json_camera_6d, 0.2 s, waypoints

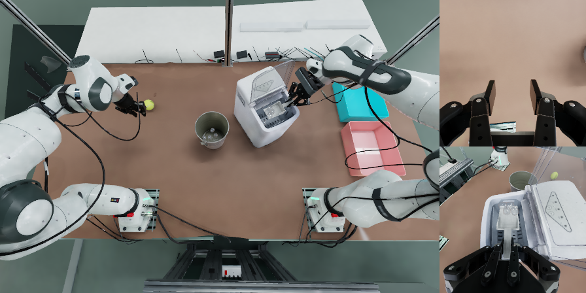R 344 -214 889, -46 44 77, -38 -88 28, 19. L -405 -162 899, 14 32 94, 99 -4 -13, 45. Camera 1066, -1 -32 -95
{"right": {"position": [0.344, -0.214, 0.889], "rotation": [-0.799, 0.164, -0.579, -0.382, -0.882, 0.277], "gripper": 0.019}, "left": {"position": [-0.405, -0.162, 0.899], "rotation": [0.005, -0.946, 0.325, 0.990, -0.040, -0.132], "gripper": 0.045}}

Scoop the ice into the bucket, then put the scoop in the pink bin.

{"right": {"position": [0.343, -0.213, 0.890], "rotation": [-0.799, 0.167, -0.577, -0.383, -0.882, 0.274], "gripper": 0.000}, "left": {"position": [-0.406, -0.162, 0.899], "rotation": [0.011, -0.948, 0.318, 0.991, -0.031, -0.129], "gripper": 0.044}}
